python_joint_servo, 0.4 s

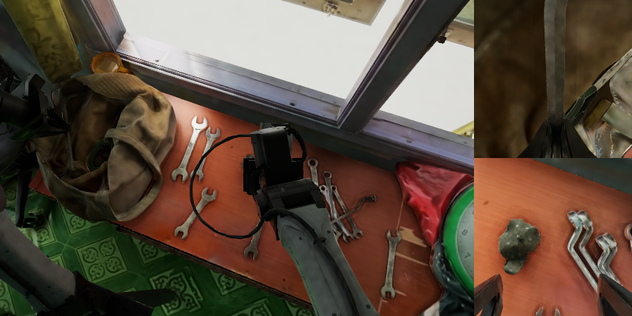R joints 33 103 72 -29 8 11, 381 -10 102, 48 15 -86, 33 -94 2, 67. L joints 46 122 101 -77 25 6, 314 451 99, 22 -39 -89, 61 -66 44, 9. Camera 147 -20 767, 33 12 -94, 34 -94 0
right.servo_j([0.580, 1.800, 1.255, -0.513, 0.139, 0.198])
right.gripper.move(0.067)
left.servo_j([0.810, 2.129, 1.762, -1.346, 0.443, 0.108])
left.gripper.move(0.009)

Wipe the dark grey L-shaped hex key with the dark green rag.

right.servo_j([0.557, 1.714, 1.308, -0.580, 0.101, 0.154])
right.gripper.move(0.068)
left.servo_j([0.802, 2.170, 1.744, -1.340, 0.421, 0.105])
left.gripper.move(0.000)
